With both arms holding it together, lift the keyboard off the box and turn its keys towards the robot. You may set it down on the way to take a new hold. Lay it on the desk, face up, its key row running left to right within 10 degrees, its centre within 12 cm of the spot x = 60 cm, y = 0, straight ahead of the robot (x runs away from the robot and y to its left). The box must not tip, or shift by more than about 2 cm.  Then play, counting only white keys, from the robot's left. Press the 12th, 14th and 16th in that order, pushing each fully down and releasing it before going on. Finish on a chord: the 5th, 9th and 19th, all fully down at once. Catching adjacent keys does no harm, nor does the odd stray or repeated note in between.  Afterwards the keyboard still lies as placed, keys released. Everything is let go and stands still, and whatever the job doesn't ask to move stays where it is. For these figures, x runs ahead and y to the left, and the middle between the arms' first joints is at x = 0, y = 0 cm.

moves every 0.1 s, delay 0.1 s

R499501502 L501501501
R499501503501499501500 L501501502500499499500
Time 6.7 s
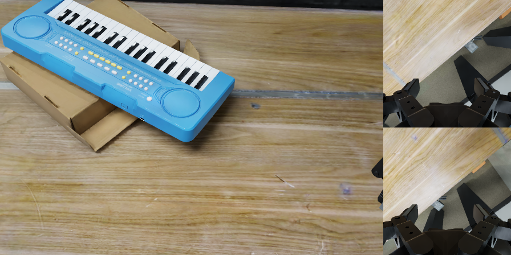C553 R561623313498600501572502430085 L436622317501600498574498432085

R495505512502496504500 L504505508501495497500
R492509520503493506500 L507508513501491494500
R485517537506488511500 L512515523502484491500
R480521548508485514500 L515518529502479488500
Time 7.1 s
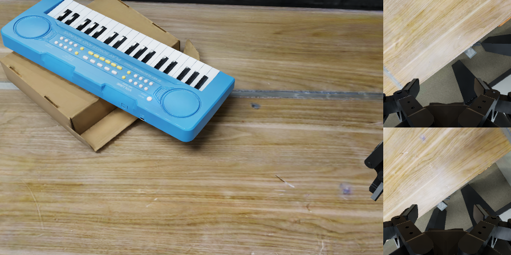C553 R559625319493600504576508435085 L438624321506600500578495438085

R475526561510481518500 L519524537502474485500
R473529565510480519500 L521525541502472483500
R471530569511478520500 L522527544503470482500
R470530569511478520500 L522527544503470482500
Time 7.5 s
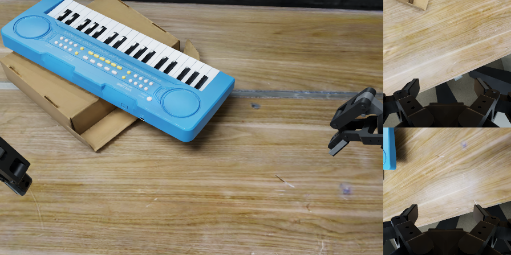C553 R551634341470595513584533457085 L446631335524597508592480465085

R471529570512478520500 L522528543503470481500
R471529570512478520500 L522528543503470481500
R471529570512478520500 L522528543503470481500
R471529569511477520500 L522528544502470482500
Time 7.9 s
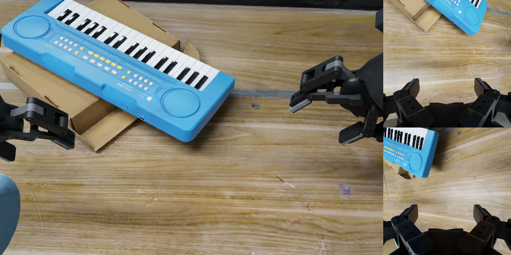C553 R542644367444581515581558487085 L455640351541588525591458499085

R471530569511477520463 L522528544502470482478
R471530569512478521463 L522528544502470482478
R471530568512478521464 L522528543503470482480
R471529568511478520479 L521528543503470482495
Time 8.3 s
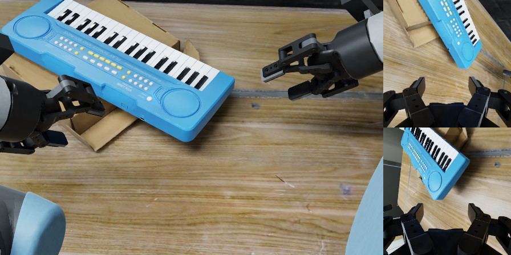C553 R532654393422562507563576519062 L463649368547576545573438529065

R473527562510480518493 L519526539502473484500
R476526556509482517500 L517525536502475485500
R482520542508486513500 L514519527501481489500
R486517533506489510500 L511515520501485491500
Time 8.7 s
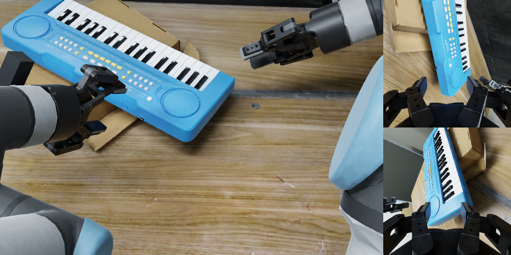C553 R524663416410543494537583543047 L471657382543565563545424547063

R491511517503494505500 L506508510500493495500
R494507509501497503500 L503506506500496497500
R497504501 L501503501
R498504500 L500503500
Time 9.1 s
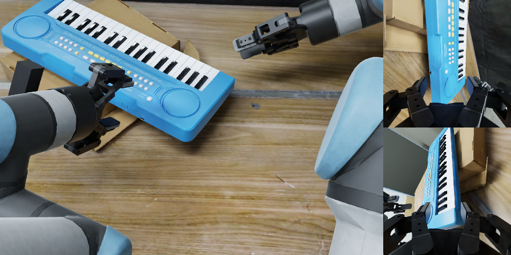C553 R522666423408538489528582549047 L473659386541561568535421551063

R498504499 L500503499
R499503499 L500502499
R499502499 L500502499
L500502499
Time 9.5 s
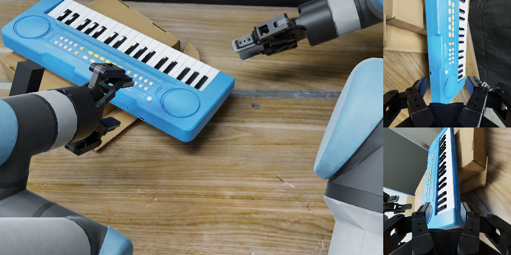C553 R521666423408538489528583549047 L473660386540561568534421551063

L500502499
L500502499
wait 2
R499504501 L500504500
R498507502 L500507501
R492513502500499501500 L501514505500499500500
R487517502 L502519509500498500500
R482518502 L504522514
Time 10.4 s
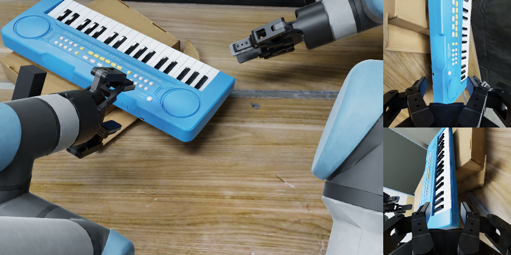C553 R520669423408537488527583549047 L473663387540562568534421551063

R480516501 L506522516
R478513498 L508519518
R478511497 L509517518
R479509496 L509515518
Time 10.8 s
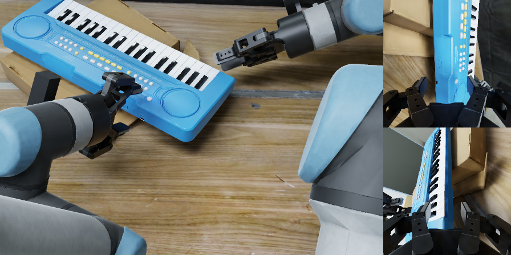C553 R512675423408537488527583549047 L476671393539562568534421552063

R479507497 L509515517
R485504497 L506510513
R491500499 L504506508
R497498500 L501502503
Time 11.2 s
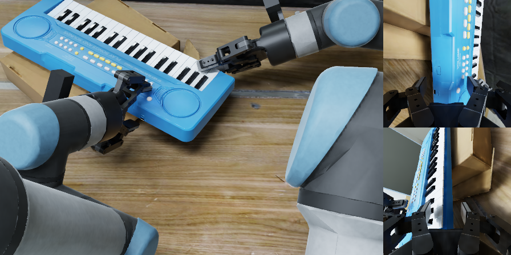C553 R506678422408537488527583549047 L478676398539562568534421552063

R498497500 L501501502
R499497500
R499497500
R500496501
R500496501
R500497500
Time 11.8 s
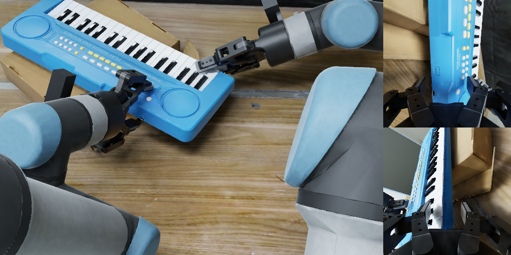C553 R505679422408537488527583549047 L479676399539562568534421552063

R500497500
R500497500
R500496501
R500496501
R500497501
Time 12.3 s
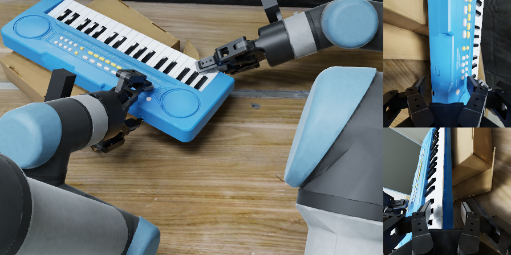C553 R505679422408537488527583549047 L479676399539562568533421552063

R500498501
R500498501
R500498500
R500498500
R500498500500500500490 L499500500500499500492
R500497501500500500490 L499499499500499500492
R500497501500500500483 L500499499500499500486
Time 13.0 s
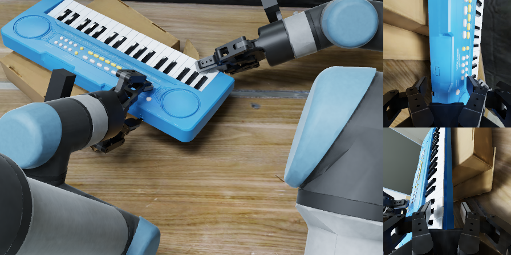C553 R505678422408537488527583549042 L479676399539562569533421552058

R500498500500500500492 L500499499500500500493
R500499500500500500493 L500499499500500500488
L500499499500500500494
L500498499500500500488
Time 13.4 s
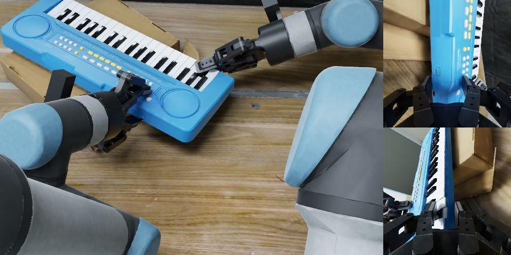C553 R505678422408537488526583549030 L478676399538562569533421552045

L500498499500500500493
R500497500 L500497499500500500460
R500495500 L500495500500500500460
R500490500 L500489500500501500460
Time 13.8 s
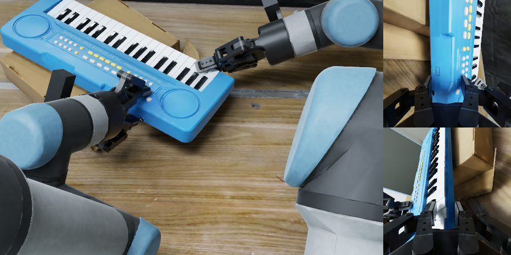C553 R505678422408537488526583549030 L478676399538562569533422552043

R500485500 L501484499
R500481500 L501480499
R500479500 L501479500
R500479501 L501479500
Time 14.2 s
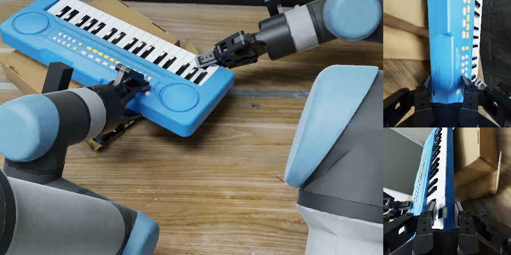C553 R505674422408536487526584548030 L478672399538562568533422553042

R500479501 L502479500
R500484501 L502483500
R500488501 L502487500
R500493501 L502492500
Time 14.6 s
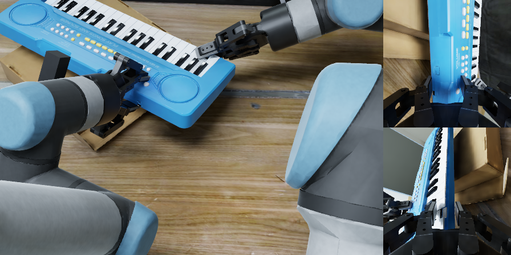C553 R505669422408536487526584548030 L478666399538562568533422553042

R500494501 L502494500
R500495500 L502495500
R500495500 L502495500
R500497500 L502496500
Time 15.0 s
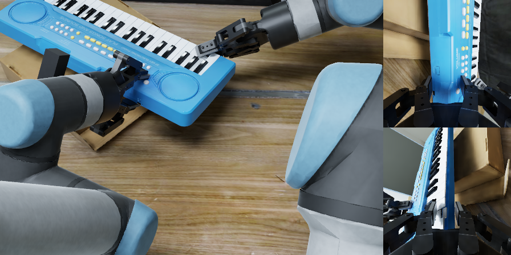C553 R505668422408537487526583548030 L478665399538562568533422553042

R500498500 L502497500
R500498500 L502497500
R500498500 L502497500
R500498500 L502497500
R500498500 L502497500
R500498500 L502497500
R500498500 L502497500
R500498500 L502497500
R500498500 L502497500
R500498500 L502497500
R500498500 L502497500
R500498500 L501497499
R501498498500502500500 L501497499501502500490
R501498497500503500500 L500497499501503500490
R502498494500505500500 L499498499501506500490
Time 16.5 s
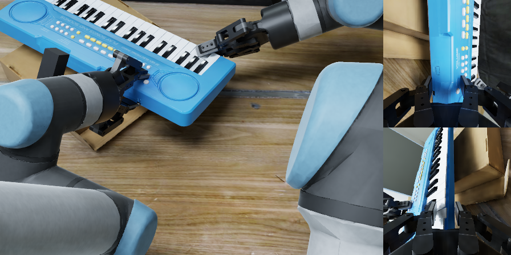C553 R506667422408537488527583548030 L478665398539562568534422552042

R502498492500507500500 L498498499500507500490
R502499490500509501500 L498499498500509500490
R502499489500509501500 L498499498500509500490
R502498489500509500500 L497499498500510499490
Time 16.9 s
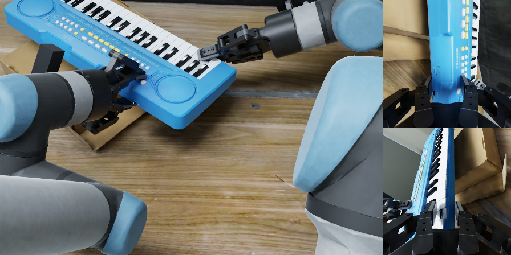C553 R506668419407536497531583546030 L477665398544562565538422549041

R502498489500509500500 L498499498500510499490
R502498489500509500500 L498499498500510499490
R502499489500509501500 L499500499501509500490
R502499489500508500500 L499500499500509500490
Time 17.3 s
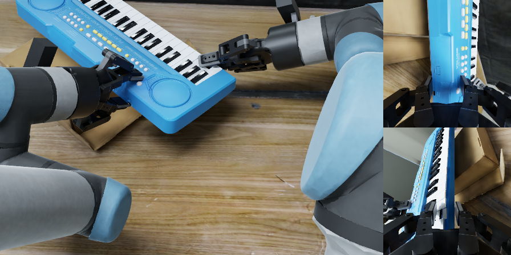C553 R507667415407537507536583542030 L475664398552562559543421544041

R501499490500508500500 L499500499500509500490
R501498490500508500500 L499500499500509500490
R501498490500508501500 L499500499500509500490
R501498490500508501500 L500500498500508500490
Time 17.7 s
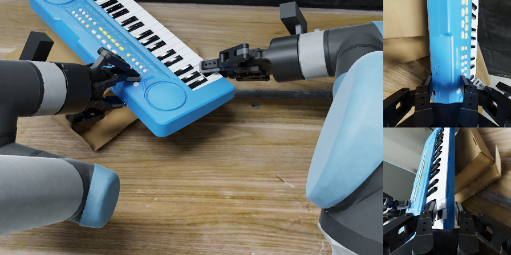C553 R508668411409537517541583538030 L474664397558562553548421539041

R500498490500508500500 L499500498500508500490
R501498490500508500500 L500501498500508500490
R501498490500507500500 L500501499500509500490
R501499490501507501500 L500501499500508499490
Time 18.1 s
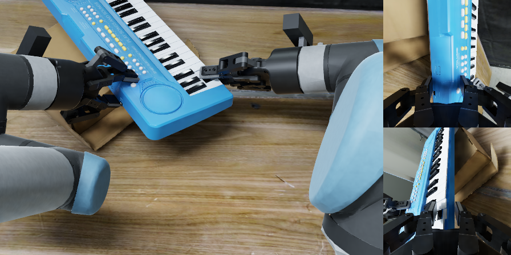C553 R508668408411537526544583534030 L473664397562562548552422534041

R500498490501508501500 L499501499500508499490
R500498489500508501500 L500501498500508500490
R500499489499508500500 L500501498500509500490
R500500488500508500500 L500501498500509500490
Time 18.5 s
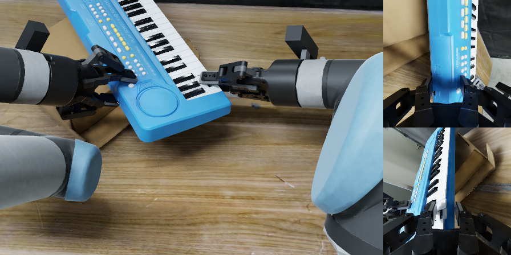C553 R508667404414537535547583529030 L473664397567562542555421529041

R500499488501509500500 L500501499500509500490
R499499488500509500500 L500501498500510500490
R499500487500509501500 L500502498499510500490
R498500486500509501500 L500502498499511500490
